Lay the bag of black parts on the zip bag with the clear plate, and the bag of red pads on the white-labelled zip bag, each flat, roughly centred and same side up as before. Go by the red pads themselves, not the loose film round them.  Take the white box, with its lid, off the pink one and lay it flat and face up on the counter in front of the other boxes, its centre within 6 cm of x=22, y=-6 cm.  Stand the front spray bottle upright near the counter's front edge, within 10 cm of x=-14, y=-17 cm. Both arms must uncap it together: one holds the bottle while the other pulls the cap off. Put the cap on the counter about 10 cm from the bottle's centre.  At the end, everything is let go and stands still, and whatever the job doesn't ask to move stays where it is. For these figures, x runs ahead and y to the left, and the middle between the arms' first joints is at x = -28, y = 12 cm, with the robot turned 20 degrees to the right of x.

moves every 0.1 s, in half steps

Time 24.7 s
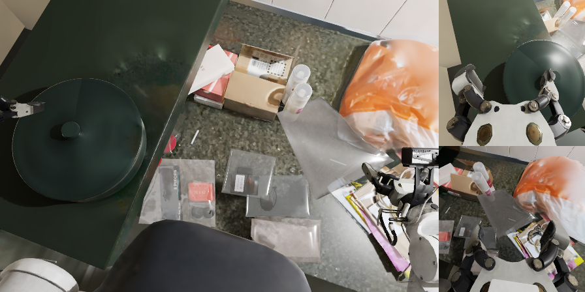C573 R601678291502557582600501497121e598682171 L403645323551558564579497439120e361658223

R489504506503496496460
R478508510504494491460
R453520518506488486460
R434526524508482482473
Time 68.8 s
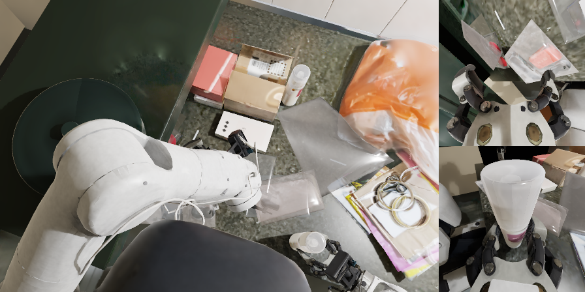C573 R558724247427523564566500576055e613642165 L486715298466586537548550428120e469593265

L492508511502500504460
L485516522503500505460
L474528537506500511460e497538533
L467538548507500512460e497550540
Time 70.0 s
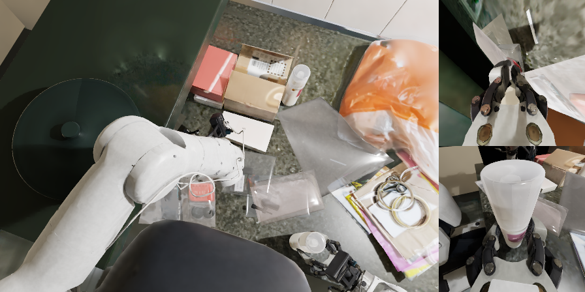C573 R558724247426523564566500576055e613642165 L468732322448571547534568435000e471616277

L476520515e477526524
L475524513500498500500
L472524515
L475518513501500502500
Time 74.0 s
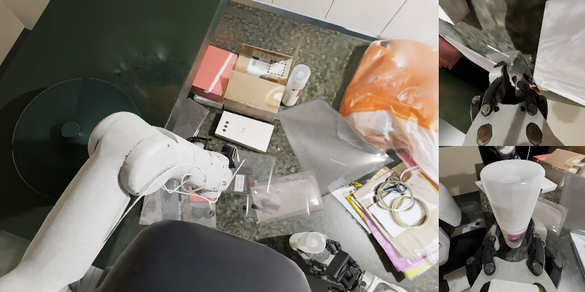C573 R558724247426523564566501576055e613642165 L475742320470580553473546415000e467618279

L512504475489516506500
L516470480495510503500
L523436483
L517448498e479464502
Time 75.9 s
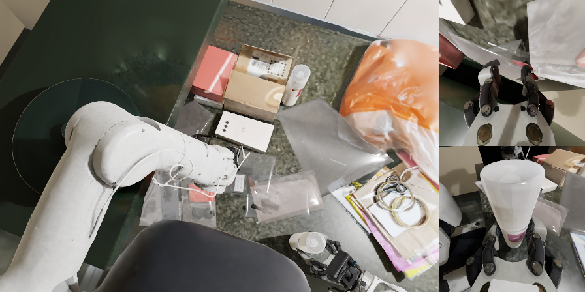C573 R558724247426523564566501576055e613642165 L478735316470586542474534410047e460612282

L502484512476476490540e450498525
L500486509473474492529
L499488507473476492513
L500486509475476491500
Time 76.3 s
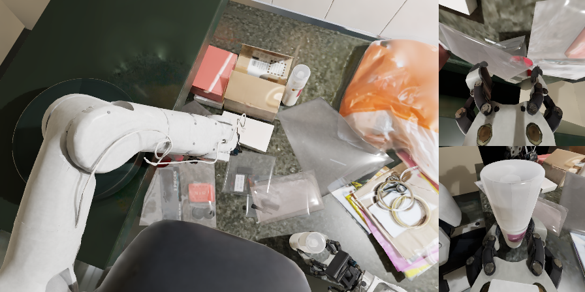C573 R558724247426523564566501576055e613642165 L477732317469593519491517402082e452612286

L499488507475476491500
L500488509476476493500
L500492509481482494500
L502494508488488495500
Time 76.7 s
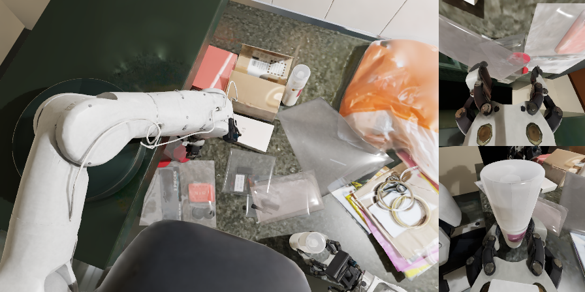C573 R558724247426523564566501576055e613642165 L477730318472596500506501400082e447615288

L501498502495494498500
hold
hold
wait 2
L495526498
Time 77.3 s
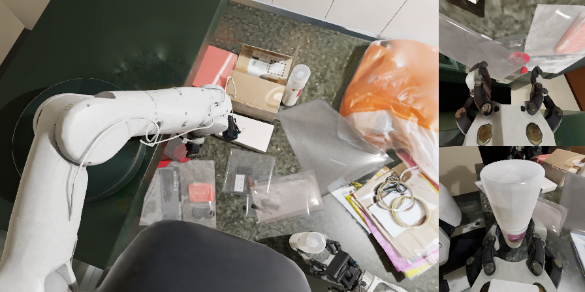C573 R558724247426523564566501576055e613642165 L477730318473596498508500400082e446616289

L488546499
L483552498
L488530499
L490524499
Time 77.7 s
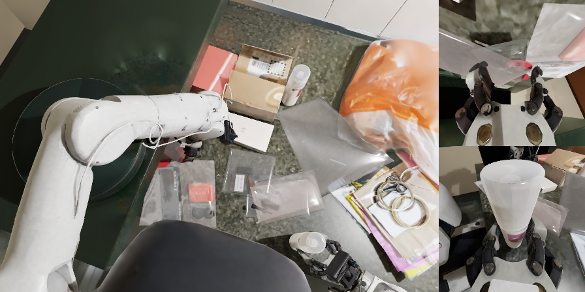C573 R558724247426523564566501576055e613642165 L475737317472596497508499400082e447620290

L492526502
L491528500e514508497
L493522499501500497500e516502496
L492516502
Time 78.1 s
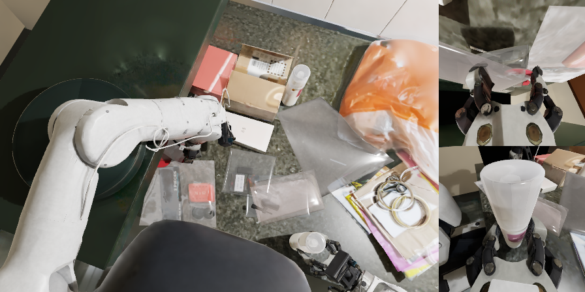C573 R558724247426523564566501576055e613642165 L474743317474596498507499400082e449623289

L492510502
L496510500
L496512502
L495512503
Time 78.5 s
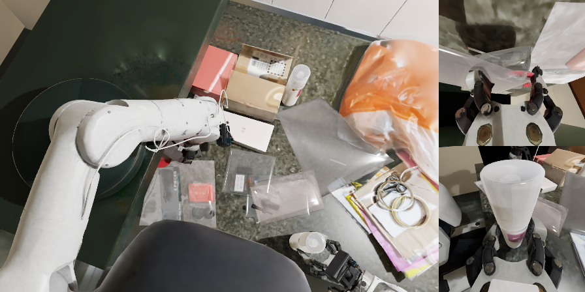C573 R558724247426523564566501576055e613642165 L473745317474596498508500400082e449623289

L496512500e516502496
L496506500e518498495
L497500504
L498498505
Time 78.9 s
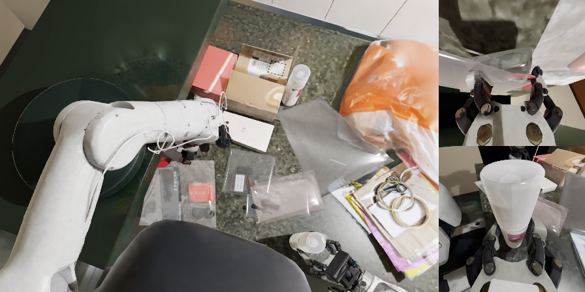C573 R558724247426523564566501576055e613642165 L473746317474596498508500400082e451623289

hold
hold
hold
L501498502500500500460
L501498502500500500460
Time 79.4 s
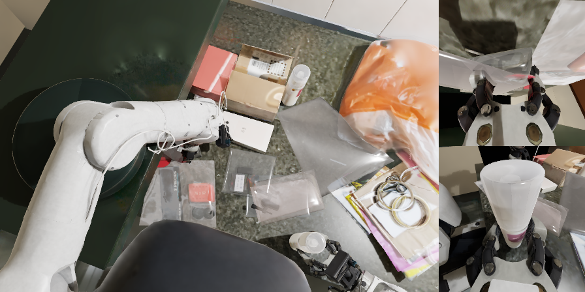C573 R558724247426523564566501576055e613642165 L473746317474596498508500400062e451623289

L499498503500500500460
L498500501500500500460
L498500501500500500460
L500500500500500500460
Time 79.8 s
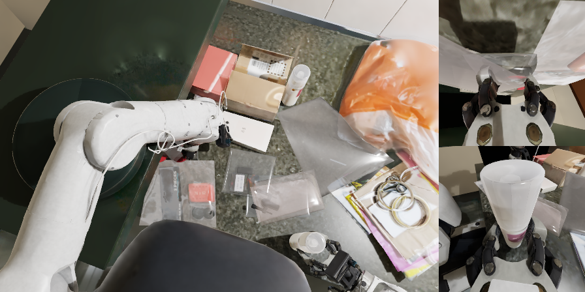C573 R558724247426523564566501576055e613642165 L473746317474596498507500400048e451623289

L500500500500500500460
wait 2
L501488502
L503476501
L513456500
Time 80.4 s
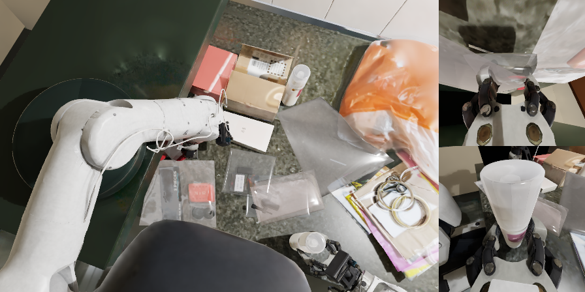C573 R558724247426523564566501576055e613642165 L473743318473596498508500400048e451621288

L521442498
L545448491501502497490
L562464485501502493490e525474484
L559478479501502493490
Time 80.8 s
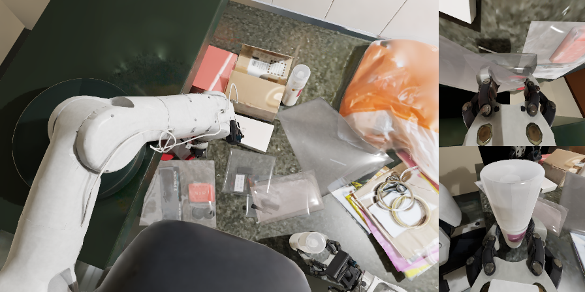C573 R558724247426523564566501576055e613642165 L480735316476597498508499400048e453615287

L557484483501502493490
L567486480501500493490
L575486478500500491490
L549492485501502493490
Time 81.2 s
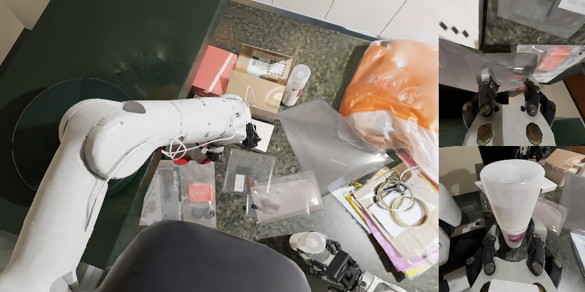C573 R558724247426523564566501576055e613642165 L494731312481598498507500400048e458615284

L547492486502502495490
L560490481501500493490
L578488476500502491490
L549492485
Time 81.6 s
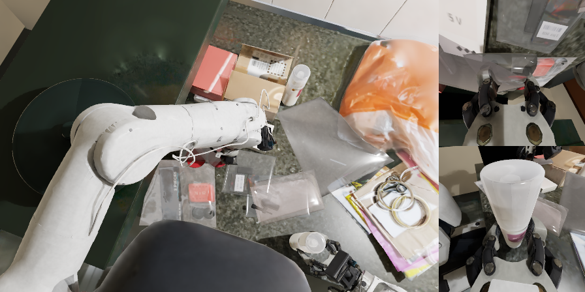C573 R558724247426523564566501576055e613642165 L505729309486599499506500400048e462615282

L550494482499500494490
L559492479500500491490e512514496
L574490474500502491490e517516493
L549494481499500494490
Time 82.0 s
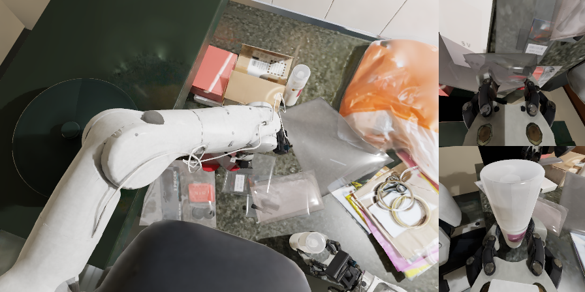C573 R558724247426523564566501576055e613642165 L516727306491600500506500400048e465617281

L550494482499500494490
L559492479501500493490
L574490474500502491490
L549494481499500494490
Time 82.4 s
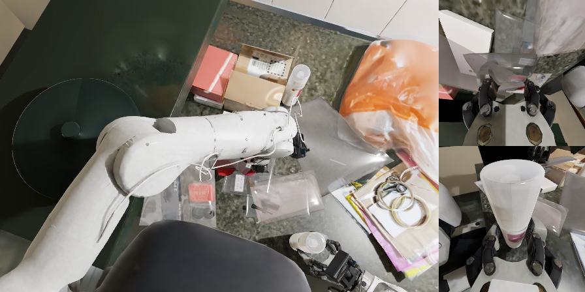C573 R558724247426523564566501576055e613642165 L526726303495600500506500400048e469619279

L546510484499500494490
L556524481501500493490e520546491
L543520479e515540494
L521532484
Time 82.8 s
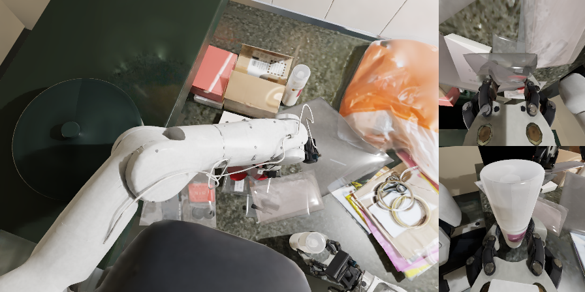C573 R558724247426523564566501576055e613642165 L535728300499600501505501400048e472625277

L507542496
L503548494
L502540495
L503532496
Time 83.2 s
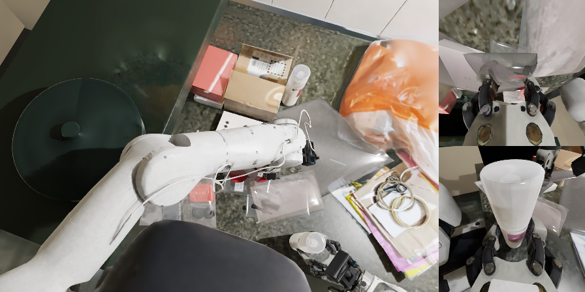C573 R558724247426523564566501576055e613642165 L536736300500600501506501400048e474632276

L503522496
L500518496
L500518496
L500518496
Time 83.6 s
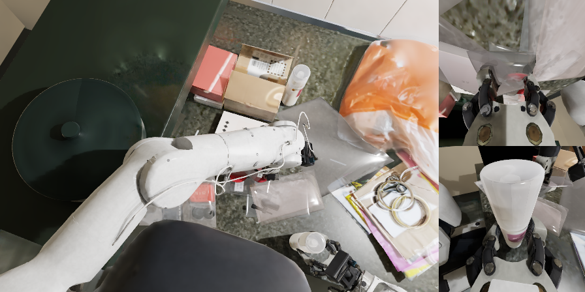C573 R558724247426523564566501576055e613642165 L537739300499600501506501400047e475635275

L500516496
L500514496
L500514496
L502514495
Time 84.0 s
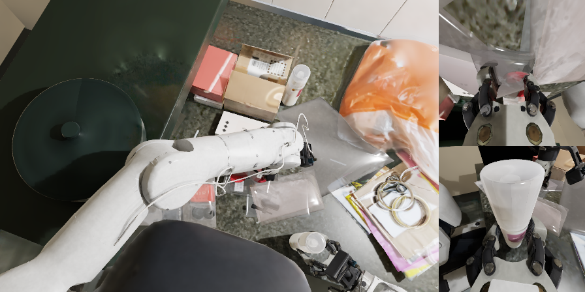C573 R558724247426523564566501576055e613642165 L537741300500600501506501400047e475637275

L502510495
L499508494
L499506494
L499506494
L499506494
L499506494
L499504494
L499504494
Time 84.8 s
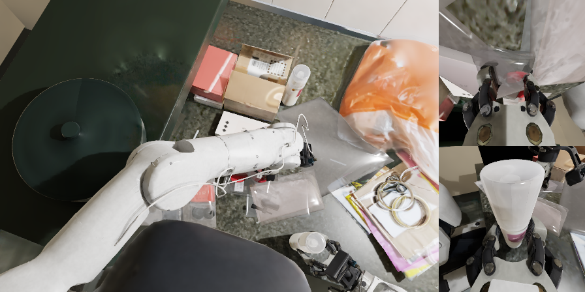C573 R558724247426523564566501576055e613642165 L537742300500600501506501400047e475637275

L499494494497500499526
L499486494497500499526
L500454496499500498522
L503426501500500500506
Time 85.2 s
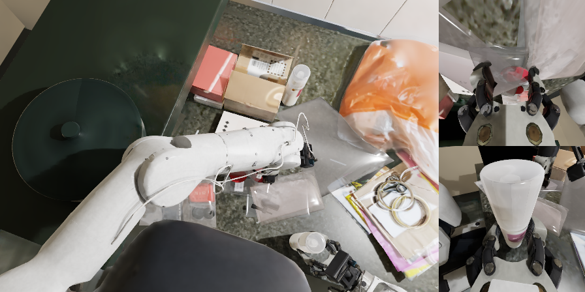C573 R558724247426523564566501576055e613642165 L536739299500600499506499400070e474634276

L503412505
L504414503
L503448501
L503480501
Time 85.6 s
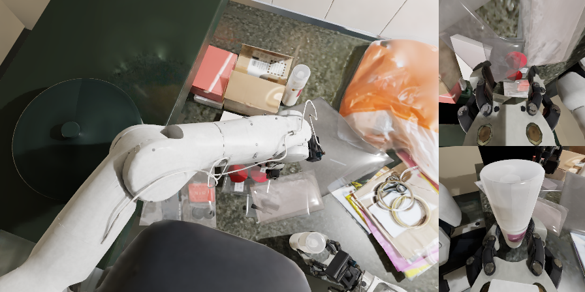C573 R558724247426523564566501576055e613642165 L537724300500600500506500400071e472623277

hold
hold
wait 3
L501500497501502497500e495496503
L505502488500506491500e485492510
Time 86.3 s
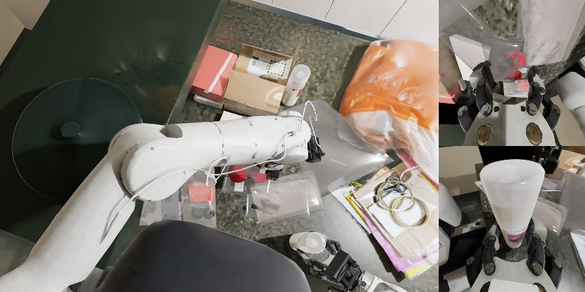C573 R558724247426523564566501576055e613642165 L537724299501600500505500400071e471622278

L512502475496514484500e473486517
L517498457493520474500e460482524
L525488437493524465500e447476528
L530470416490528460500e439474530
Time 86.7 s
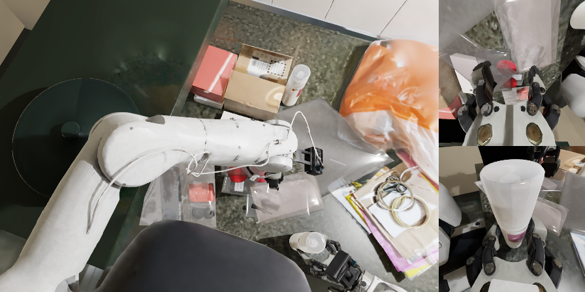C573 R558724247426523564566501576055e613642165 L541723290521598495490497401071e463619282

L534448395487532455500e436472528
L536426381487534450500e432472525
L528410371488536448500e432474521
L519402371487534450500e436476516
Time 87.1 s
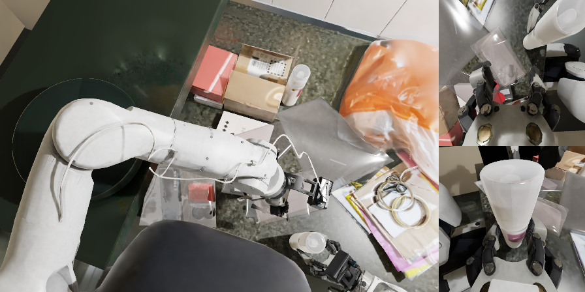C573 R558724247426523564566501576055e613642165 L549708267551583478465497406071e450614287

L508406384489530458500e447482511
L501420409492524468500e458486507
L496448443494514480500e472492504
L498478476497506490500e488496502
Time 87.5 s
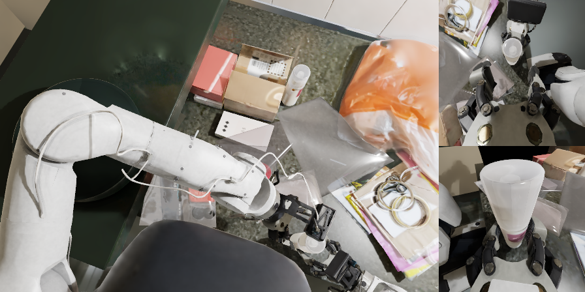C573 R558724247426523564566501576055e613642165 L549695252561571467453500412071e442611288

L499494494
hold
hold
hold
hold
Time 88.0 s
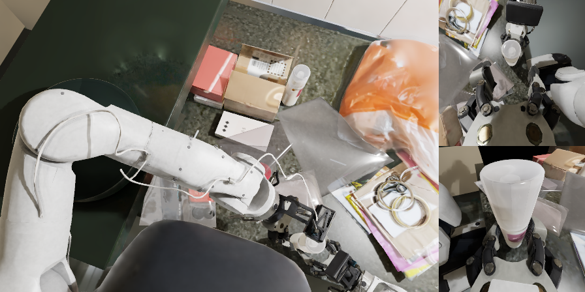C573 R558724247426523564566501576055e613642165 L549694251562570466452500412071e443612288

hold
hold
L518522488500500500506
L534542479500500500506
L538548473
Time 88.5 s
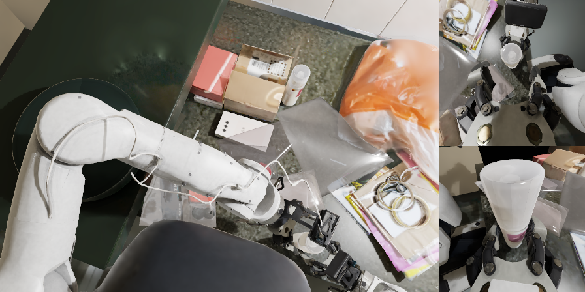C573 R558724247426523564566501576055e613642165 L552698249563570466452501412076e446614288

L524530485
L518524488e535502488
L519526490e536500487
L519526490
